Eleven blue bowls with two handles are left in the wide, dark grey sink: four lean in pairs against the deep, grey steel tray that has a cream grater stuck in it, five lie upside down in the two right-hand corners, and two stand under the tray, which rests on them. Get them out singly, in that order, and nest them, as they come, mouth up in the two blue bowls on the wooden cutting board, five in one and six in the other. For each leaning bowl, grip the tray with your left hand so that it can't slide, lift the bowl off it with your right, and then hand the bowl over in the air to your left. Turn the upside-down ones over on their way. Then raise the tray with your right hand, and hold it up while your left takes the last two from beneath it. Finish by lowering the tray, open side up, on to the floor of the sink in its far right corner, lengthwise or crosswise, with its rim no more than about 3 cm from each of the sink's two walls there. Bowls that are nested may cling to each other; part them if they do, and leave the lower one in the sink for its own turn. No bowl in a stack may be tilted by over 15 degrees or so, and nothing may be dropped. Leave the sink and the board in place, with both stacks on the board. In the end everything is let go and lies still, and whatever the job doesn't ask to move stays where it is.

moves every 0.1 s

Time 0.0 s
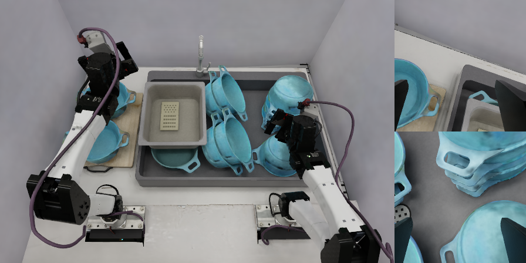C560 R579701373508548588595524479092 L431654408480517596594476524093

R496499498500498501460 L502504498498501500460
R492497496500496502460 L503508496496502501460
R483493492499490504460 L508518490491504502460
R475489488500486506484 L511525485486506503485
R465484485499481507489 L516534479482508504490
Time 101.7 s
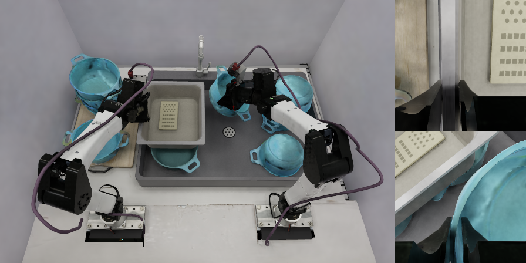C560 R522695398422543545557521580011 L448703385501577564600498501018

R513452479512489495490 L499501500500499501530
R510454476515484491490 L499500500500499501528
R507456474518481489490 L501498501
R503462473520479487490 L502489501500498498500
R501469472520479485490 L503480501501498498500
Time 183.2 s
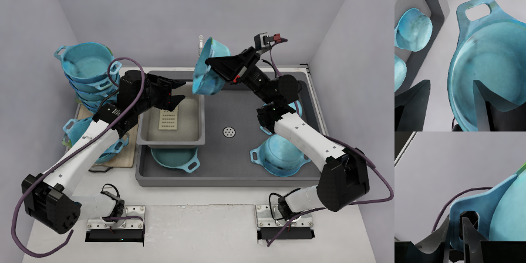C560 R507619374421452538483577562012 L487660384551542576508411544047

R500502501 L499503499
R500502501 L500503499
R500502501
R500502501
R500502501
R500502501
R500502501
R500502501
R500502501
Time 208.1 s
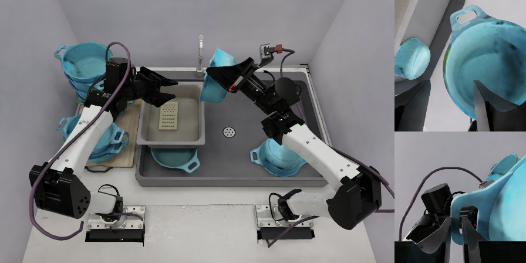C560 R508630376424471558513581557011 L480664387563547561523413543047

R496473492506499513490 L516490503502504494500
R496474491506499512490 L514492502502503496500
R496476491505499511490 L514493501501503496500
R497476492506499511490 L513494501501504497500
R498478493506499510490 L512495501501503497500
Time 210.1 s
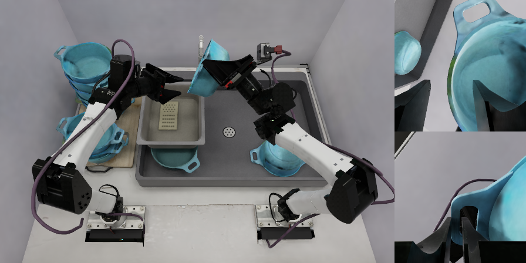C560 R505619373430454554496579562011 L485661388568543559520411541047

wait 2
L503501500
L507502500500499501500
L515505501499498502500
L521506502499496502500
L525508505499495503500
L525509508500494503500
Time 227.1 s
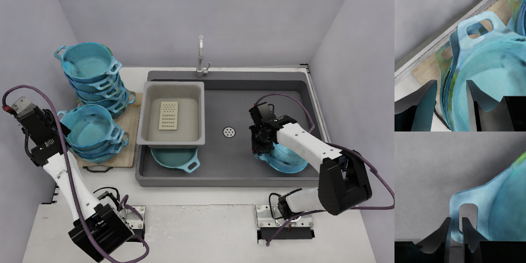C560 R560724358500595531600499503012 L381684356446557562565481574033

R499489508505501501490
R501495504
R502499501
R501501501
R501502501
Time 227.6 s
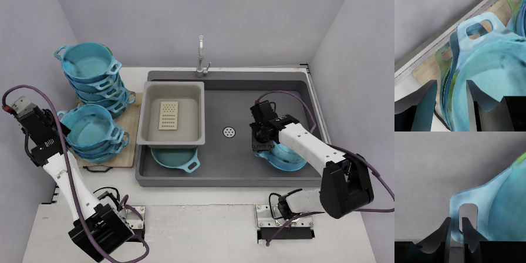C560 R559722359499594534600501502012 L381684356446556562565481574033

R501502501
R502501501
R501501500
hold
hold
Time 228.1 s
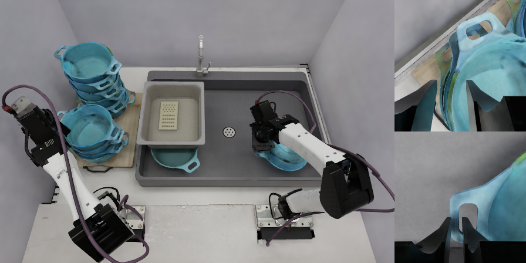C560 R559722359499594535600500502012 L381684356445556562565481574033

R497497501501500502490 L504499501500501498514
R495492503502501504490 L509498502501502497514
R488479506505502508490 L520495505501503493511
R481467509508502513490 L531492508501505490500
R475455511511502518490 L541491510501507487500
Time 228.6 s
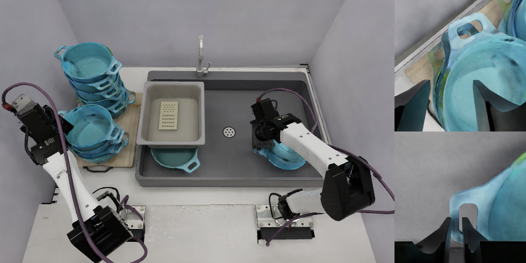C560 R557717361496592539600505499012 L384681358448556565566478572047

R473451511512502520490 L546493509500508485500
R474458507510502519490 L542500505498506484500
R474460506509501519490 L543501504497506483500
R473459506509501520490 L545501505497507482500
R475461507508500519490 L542500504497507484500
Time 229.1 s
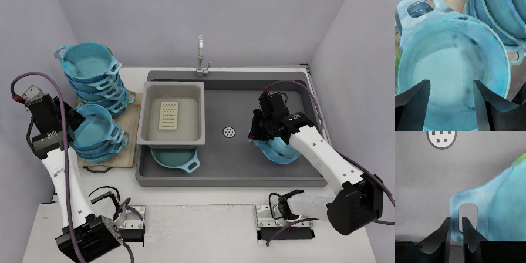C560 R551703365482584552597524496012 L397677363462560570568467566047

R473455509510499521490 L544499504497507483500
R472452510512499522490 L546499504497507483500
R474457509511499521490 L542499503496506484500
R473451512514499522490 L544498503496506483500
R471447514515498524490 L544497503496506483500
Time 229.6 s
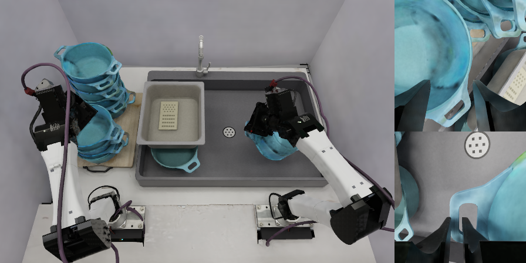C560 R545691366469574559591541496012 L410674367477564573567456560047

R473451514515498522490 L540499501496506485500
R472445514516497524490 L543498502495506484500
R472441514517497525490 L544497502494506483500
R475446513516497522490 L539497501495506485500
R473441513517496524490 L542496501494506484500
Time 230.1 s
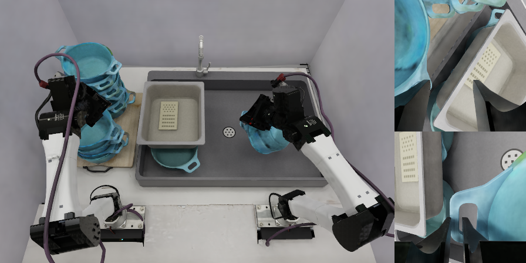C560 R539680369457560567581558499012 L424671371493567574564446555047

R472437513519496525490 L544496500494507483500
R475444511517495523490 L539497500494506486500
R475439510519495524490 L542496501494507485500
R474437509519494526490 L544496500493507484500
R477446507517494522490 L538496499493506486500
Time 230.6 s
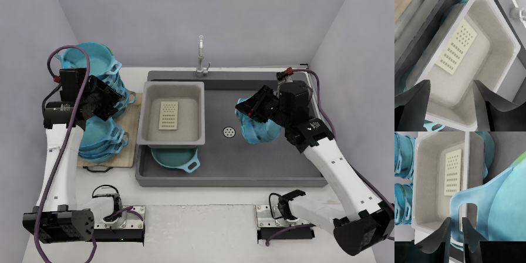C560 R534666373448541575567574506012 L437667375508568572559438552047

R476445505518493523490 L541495500493507485500
R475445504518493524490 L543495500492507485500
R478453502516493521490 L538496498492506487500
R478449501517492523490 L542494499492507486500
R475446499518491524490 L543494499491507485500
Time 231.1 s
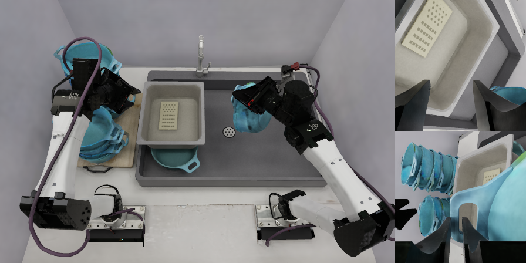C560 R530655376443521579550585514012 L449664379523569569553432551047

R477451497517491521490 L538495498492506487500
R475448496518490523490 L542494498491507486500
R474447496518490524490 L543494499491507486500
R476455496516490521490 L538492498492507488500
R475454495517490522490 L542492499492508487500
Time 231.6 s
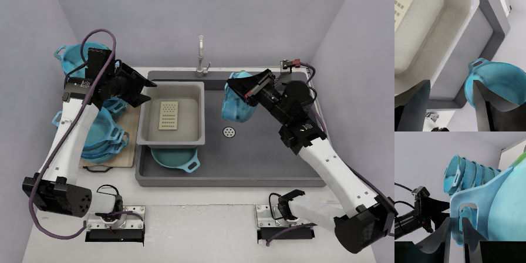C560 R524643378438499578530592524012 L463661383537568563546427551047

R476450494518490523490 L543491500491508486500
R480454493517491521490 L538492499492507488500
R479452492517491522490 L538492499492507488500
R482453490517492521490 L534493498493506489500
R482454489516492521490 L533491498494506489500
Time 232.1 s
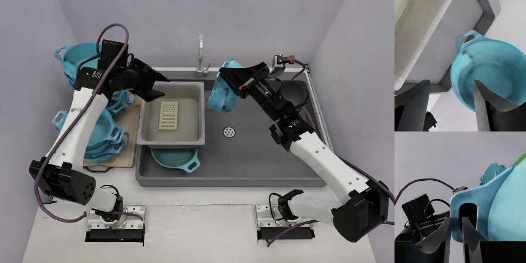C560 R517633380436480574510594534012 L474659385549567556540426553047

R483458488515492519490 L528492497495506491500
R487460487514493517490 L522494496496505493500
R489462486514493516490 L517494495496504494500
R491462485514493514490 L515495495497504495500
R493463485514494513490 L515496495497504496500
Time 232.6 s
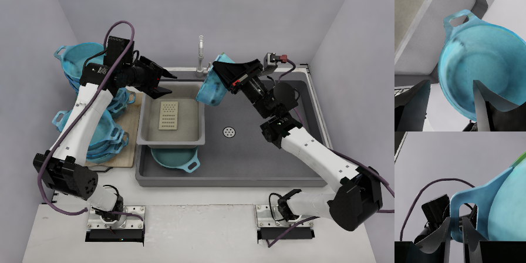C560 R512629381438469572497593538012 L479657387554565554536425555047

R495466484513494511490 L513497494497504497500
R495465483513494510490 L511498494498504497500
R494464482513494510490 L509498493498504498500
R493464482513494511490 L508499493498504498500
R494466482512494510490 L508499493498503498500
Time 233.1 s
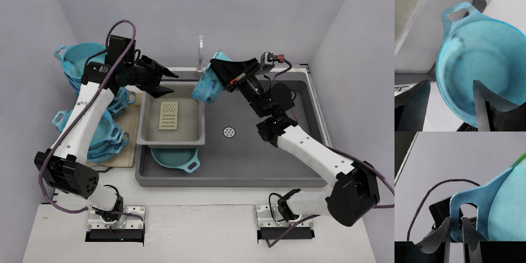C560 R510627381439464570491591540012 L480657387555564553536424555047

R497468483512494509490 L508499493498503498500
R499469483512495507490 L507500494498503499500
R500469483512495507490 L505500495
R499471483511495506490 L502501497
R499472483511495506490 L500502497
